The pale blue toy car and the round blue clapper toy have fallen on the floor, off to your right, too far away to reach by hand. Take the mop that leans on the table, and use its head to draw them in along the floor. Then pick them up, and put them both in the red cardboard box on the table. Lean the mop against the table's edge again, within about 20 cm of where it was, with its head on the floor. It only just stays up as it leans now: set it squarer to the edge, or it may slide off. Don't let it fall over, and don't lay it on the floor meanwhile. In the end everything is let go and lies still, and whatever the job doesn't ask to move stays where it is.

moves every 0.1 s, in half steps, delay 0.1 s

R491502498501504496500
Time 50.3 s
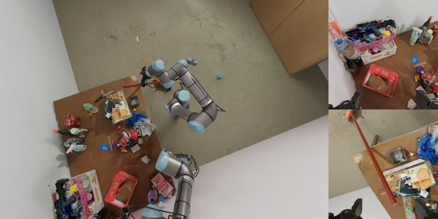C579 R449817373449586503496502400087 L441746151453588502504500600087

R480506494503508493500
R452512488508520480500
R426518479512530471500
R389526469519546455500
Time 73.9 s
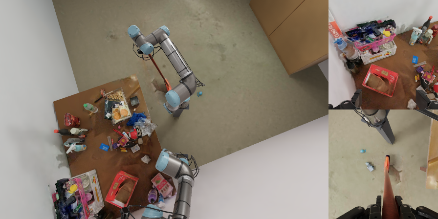C579 R459818428522597510411524461026 L441746151453588502504500600087

R311620431507504484490
R310600425508502482490
R307586421508502480490
R306576419510500479490
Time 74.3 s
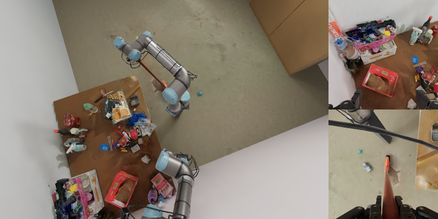C579 R436832420528595512412531463026 L441746151453588502504500600087

R311574420510500479490
R317572421510500479490
R340566430508500482490
R360562438507500484490
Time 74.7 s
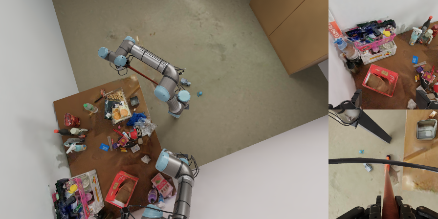C579 R413841411536592515415539464026 L441746151453588502504500600087

R393548452504500489490
R421538464503500493490
R450526478500500500490
R471516488499500504490
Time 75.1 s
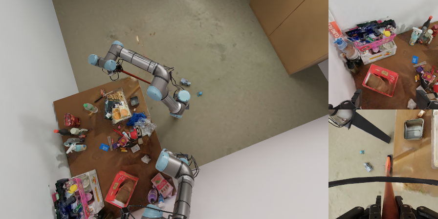C579 R401847405539590516417543465027 L441746151453588502504500600087

R484510493497500507490
R491506498497500507490
R498504498497500507490
R498500500497500507490
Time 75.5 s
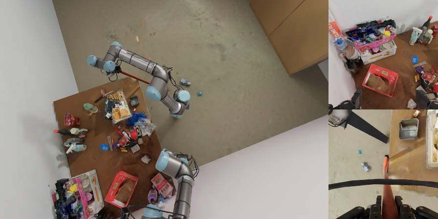C579 R399848404537592516416540465026 L441746151453588502504500600087

R500500500499500504525
R500500500498500502525
R500500500498500500525
R502500502500500500525
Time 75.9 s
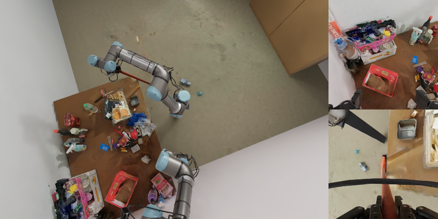C579 R398848404535592515415538464030 L441746151453588502504500600087

R502500502500500500520
R502500502500500500505
hold
hold
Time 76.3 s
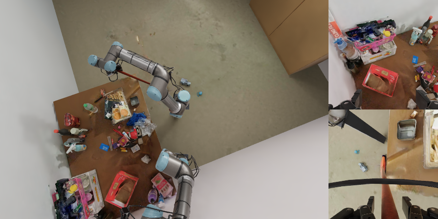C579 R399848404535592515415538464050 L441746151453588502504500600087

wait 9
R496490499500500500537
R491480498500500500537
R478446493500500500537
R464420487500500500537
